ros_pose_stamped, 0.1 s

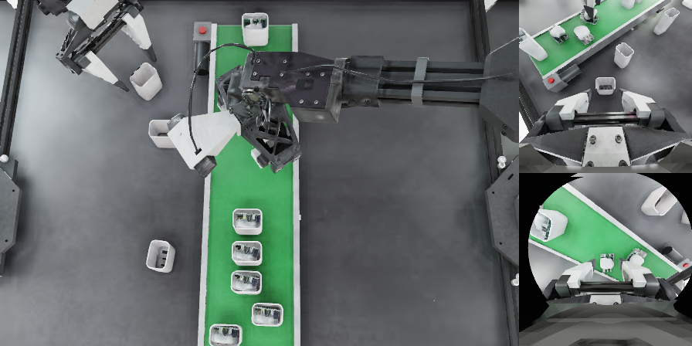R 113 -4 73, 1 3 -100, 83 56 3, 55. L 245 195 44, -44 -55 -71, -78 63 -1, 62. Camera -155 -24 817, 28 2 -96, 0 -100 -2
right_pose: {position: {x: 0.1133, y: -0.0040, z: 0.0725}, orientation: {x: -0.468, y: -0.883, z: -0.018, w: 0.003}}
right_gripper: {position: 0.0546}
left_pose: {position: {x: 0.2449, y: 0.1954, z: 0.0443}, orientation: {x: 0.398, y: -0.834, z: 0.169, w: 0.342}}
left_gripper: {position: 0.0624}

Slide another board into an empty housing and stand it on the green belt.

right_pose: {position: {x: 0.1137, y: -0.0050, z: 0.0517}, orientation: {x: -0.468, y: -0.884, z: -0.003, w: -0.002}}
right_gripper: {position: 0.0558}
left_pose: {position: {x: 0.2377, y: 0.1881, z: 0.0317}, orientation: {x: 0.396, y: -0.835, z: 0.167, w: 0.344}}
left_gripper: {position: 0.0627}
